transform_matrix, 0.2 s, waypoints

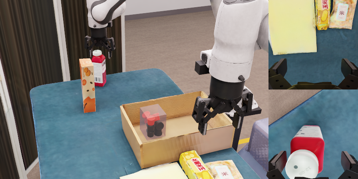R 487 -610 158, -1 1 -100, -88 47 1, 85. L 330 249 320, 0 -1 -100, -100 -1 0, 85. Camera 704 811 810, -23 -83 -51, -96 26 0
right matrix: -0.468 -0.884 -0.010 0.487 -0.884 0.467 0.011 -0.610 -0.005 0.014 -1.000 0.158; gripper: 0.085
left matrix: 0.014 -1.000 -0.003 0.330 -1.000 -0.014 -0.013 0.249 0.013 0.004 -1.000 0.320; gripper: 0.085

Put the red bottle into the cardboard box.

right matrix: -0.468 -0.884 -0.006 0.495 -0.884 0.468 0.007 -0.614 -0.004 0.009 -1.000 0.141
